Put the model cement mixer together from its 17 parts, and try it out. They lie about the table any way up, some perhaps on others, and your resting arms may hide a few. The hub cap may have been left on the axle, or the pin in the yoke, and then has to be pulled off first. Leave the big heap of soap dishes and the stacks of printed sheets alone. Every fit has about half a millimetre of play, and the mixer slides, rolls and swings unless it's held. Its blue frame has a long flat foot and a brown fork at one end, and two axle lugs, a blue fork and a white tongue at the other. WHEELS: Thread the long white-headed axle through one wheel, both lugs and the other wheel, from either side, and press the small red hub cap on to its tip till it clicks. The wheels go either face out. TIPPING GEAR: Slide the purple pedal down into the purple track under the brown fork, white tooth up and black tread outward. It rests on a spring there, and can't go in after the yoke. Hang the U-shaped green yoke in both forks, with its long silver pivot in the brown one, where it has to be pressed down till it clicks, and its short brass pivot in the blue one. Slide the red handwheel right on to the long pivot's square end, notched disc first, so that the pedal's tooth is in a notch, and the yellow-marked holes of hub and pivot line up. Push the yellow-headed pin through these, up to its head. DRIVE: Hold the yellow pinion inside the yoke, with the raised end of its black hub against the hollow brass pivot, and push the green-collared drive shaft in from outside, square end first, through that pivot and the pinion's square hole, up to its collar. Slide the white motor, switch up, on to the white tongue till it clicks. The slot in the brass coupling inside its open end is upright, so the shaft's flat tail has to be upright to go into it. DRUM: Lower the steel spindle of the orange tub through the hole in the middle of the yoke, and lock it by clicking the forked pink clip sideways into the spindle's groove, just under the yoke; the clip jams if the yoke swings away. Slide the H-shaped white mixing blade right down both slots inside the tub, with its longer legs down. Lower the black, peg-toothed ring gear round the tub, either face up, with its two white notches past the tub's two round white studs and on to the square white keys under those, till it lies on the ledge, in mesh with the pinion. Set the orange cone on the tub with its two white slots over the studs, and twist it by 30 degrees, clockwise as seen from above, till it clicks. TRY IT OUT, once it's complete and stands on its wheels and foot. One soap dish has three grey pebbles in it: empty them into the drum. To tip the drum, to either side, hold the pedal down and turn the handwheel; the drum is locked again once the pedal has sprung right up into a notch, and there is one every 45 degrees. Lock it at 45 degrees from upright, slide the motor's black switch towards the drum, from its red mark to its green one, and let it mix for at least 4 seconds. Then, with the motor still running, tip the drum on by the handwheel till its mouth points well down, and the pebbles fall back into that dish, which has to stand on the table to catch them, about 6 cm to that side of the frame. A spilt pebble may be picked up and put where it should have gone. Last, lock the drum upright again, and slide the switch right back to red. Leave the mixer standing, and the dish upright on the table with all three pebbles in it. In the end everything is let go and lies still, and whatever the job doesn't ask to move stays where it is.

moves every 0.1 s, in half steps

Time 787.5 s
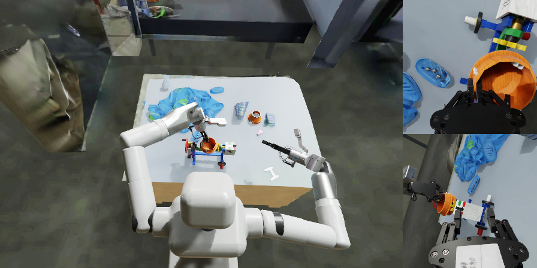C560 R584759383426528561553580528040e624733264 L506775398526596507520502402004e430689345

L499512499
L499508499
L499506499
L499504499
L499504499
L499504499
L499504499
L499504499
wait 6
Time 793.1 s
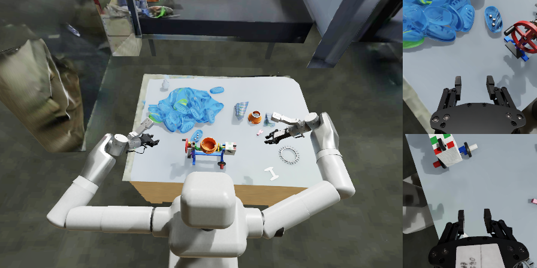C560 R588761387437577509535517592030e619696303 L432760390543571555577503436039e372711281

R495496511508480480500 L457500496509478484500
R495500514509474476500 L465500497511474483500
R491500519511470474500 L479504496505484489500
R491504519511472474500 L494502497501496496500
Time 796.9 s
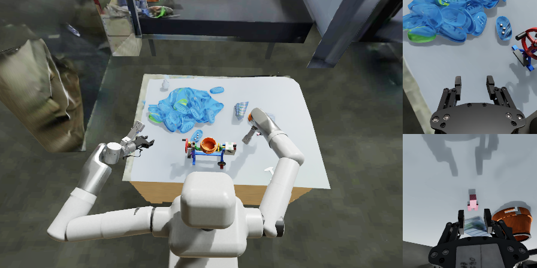C560 R593803425523594525429499570030e589711337 L426760390542564564584499446039e372716272

R510536512
R507538507
R506530505
R504526507
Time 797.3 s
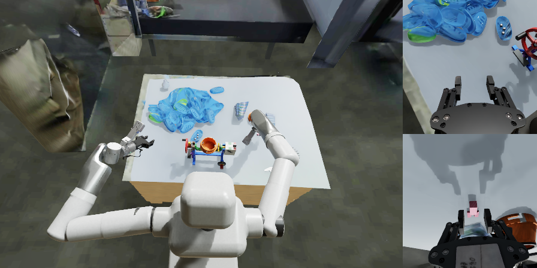C560 R594809427523594525428499570030e586715338 L426760390542564564584499446039e372716272

R504524504
R503520503
R502516504
R502514504
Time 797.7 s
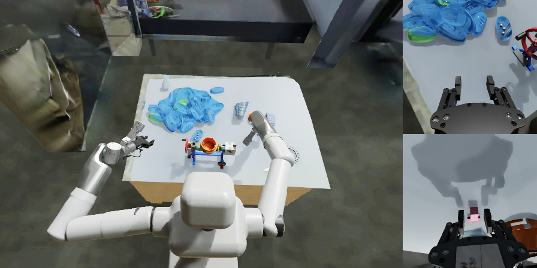C560 R595813428523594525429499570030e583719339 L426760390542564564584499446039e372716272

R502514504
R503512503
R501510501501500499491
R499506501501500499491
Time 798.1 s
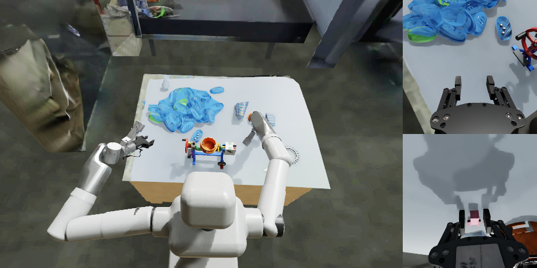C560 R596815429524594525429499570025e582721339 L426760390542564564584499446039e372716272

R497504500500500500487
R500504500500500500491
R497502500500498500487
R497502500500498500491
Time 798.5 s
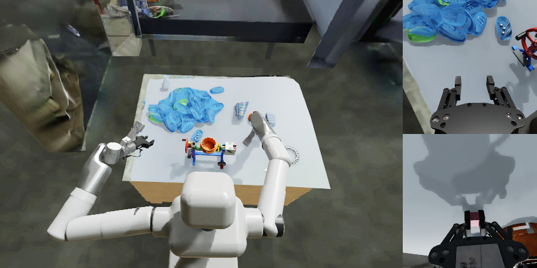C560 R596816429524594526429499570012e582721339 L426760390542564564584499446039e372716272

R497500500500500500495
R497500500500500500495
R497500500500500500495
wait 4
R499482499
R500466500
R504452504
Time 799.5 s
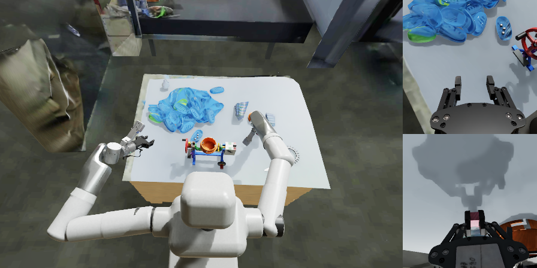C560 R595812428524594525428499570012e583718339 L426760390542564564584499446039e372716272

R504450504
R500468503
R502486504
hold
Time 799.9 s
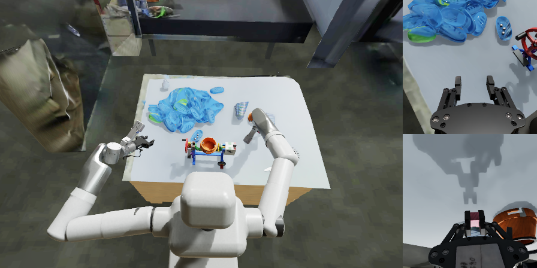C560 R596807429524594526428499570012e586714338 L426760390542564564584499446039e372716274

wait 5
R515494478500494500490 L516498501495512509500
R531490458501490499490 L531498502489524517500
R535482440501488499490 L553494508491526519495
R521478431503488500490 L564494511491522516495
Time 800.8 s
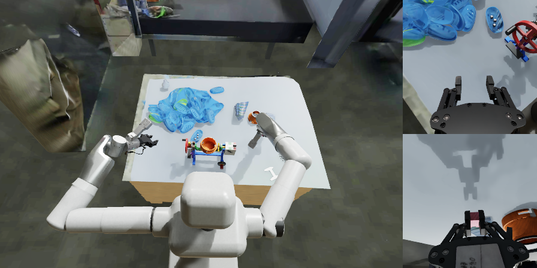C560 R600805420523593528424499565012e597708332 L434760390544572554576503435037e372710282

R511480436503488500490 L564496508492520514495
R498482438503488500490e565484440 L563496510495518514495
R485482437503488500490e560492439 L568496509493518513495
R475482433504490501490 L574496509493518513495
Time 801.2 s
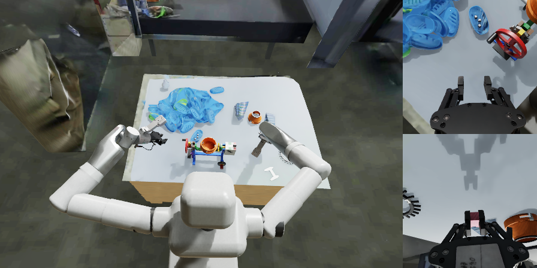C560 R600802407521592532419499558012e609704320 L447759391544578544566505425031e375702296

R482486455503492500490 L550500506495512509495
R478488457501492501490 L550502506495510509495e521486550
R472484451503492500490 L561502508495512509495e529482563
R464484439503490500490 L578500508495516509495
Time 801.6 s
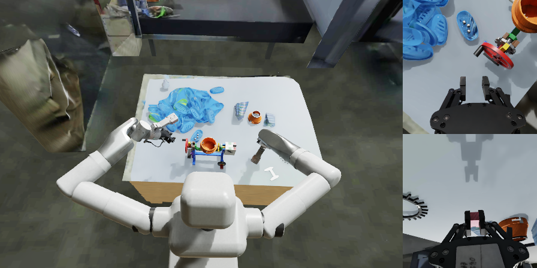C560 R594799397519592534415498553012e615702313 L459758393543582538559506420024e380697308

R475490460501492499490e522508468 L550502506496510507495
R471490461500494500490e518510473 L550502506496510510500
R459490456501492501490 L561504508495512511500
R450488448503490500490 L577502509495516511500
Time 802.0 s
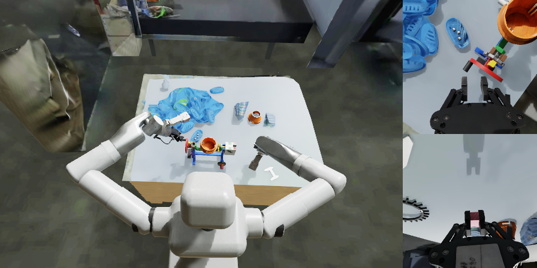C560 R588797389518591536412498548012e619703307 L471758394540586531552507415021e388692318

R468490464503494500490 L550504506496510507500
R465492464501494501490 L551506504495510506500
R458490460501494499490 L562508507493514510500
R446488452501490499490 L577506506492518512500e580464559
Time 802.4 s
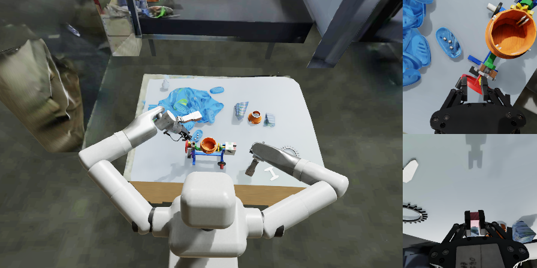C560 R580795381517591538410498544012e620703304 L483759395538589524544505410021e398688328

R462492467503492500490 L551504507496512507500e559468536
R461492469501494501490 L547508509496512510500
R452492463501494499490 L555512508493516513500
R436490457503490500490 L572514508492520514500
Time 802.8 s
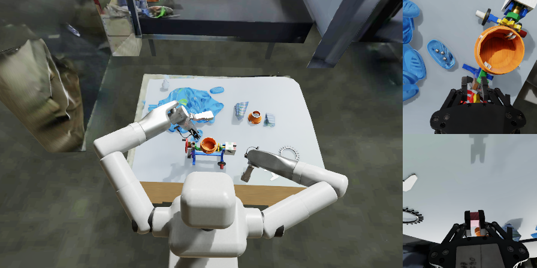C560 R571794374515590540408498540012e620702304 L494760396534593516534504406021e412683336

R457492473501492501490 L544514506496512510500
R457494476500492500490 L528518505496512510500
R447492472501492499490 L524524506492516514500e571484518
R431492462503488500490 L534528505491520516500e588484520
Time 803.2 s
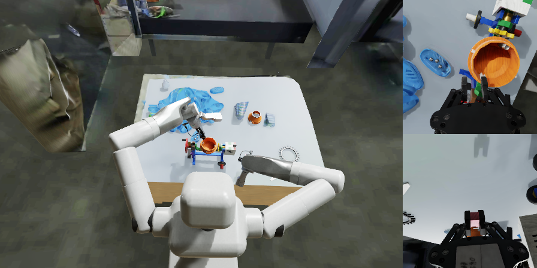C560 R561792368513590542406498535012e618701308 L501763396529596507523501403021e424681340

R457496476501492499490 L519518507496512510500
R454496479500494500490e477482533 L504508507
R443494476503492500490e466478545 L497504503
R430492472504488498490
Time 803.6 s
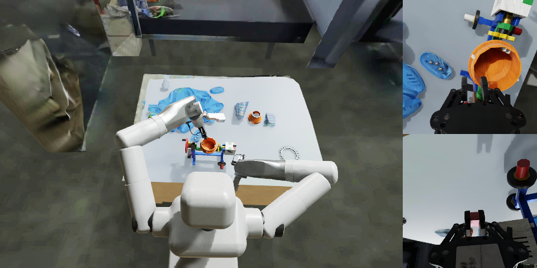C560 R551791363511589544405497530012e613699315 L503764397526596506520501402021e430680342

R457496481501492499490
R451496484500492500490
R439496486501492499490e445474553
R423496482501488499490e427468563 Le508490497
